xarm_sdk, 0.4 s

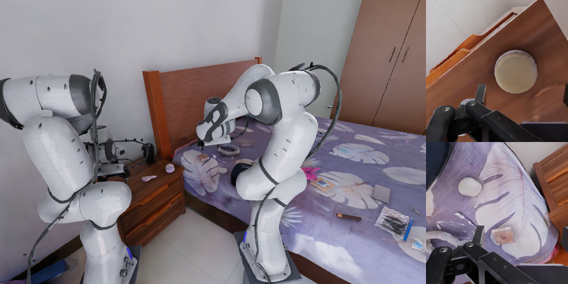R 466 -151 245, 38 1 -93, -8 100 -2, 89. L 383 363 116, 8 -1 -100, -11 99 -1, 89. Camera -535 -9 794, 88 -14 -45, -16 -99 0
right.set_servo_cartesian([466.3, -151.3, 244.9, -178.9, 22.2, -175.2])
right.set_gripper_position(848)
left.set_servo_cartesian([383.1, 362.6, 115.6, -179.2, 4.7, -173.8])
left.set_gripper_position(850)

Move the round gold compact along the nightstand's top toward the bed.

right.set_servo_cartesian([547.3, -42.8, 174.1, -179.9, 19.2, -175.2])
left.set_servo_cartesian([405.6, 364.4, 60.4, -179.7, -0.2, -171.6])
